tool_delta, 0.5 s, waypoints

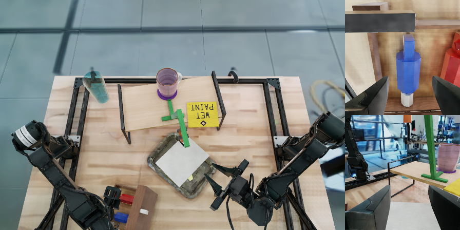R 116 833 188, -78 0 63, 63 0 78, 39. L -222 1000 61, 18 98 -4, 24 -1 97, 44. Camera 1072, -1 91 43, 100 1 0

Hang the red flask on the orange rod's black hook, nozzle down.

R506500499499500500501 L500500500500500500501
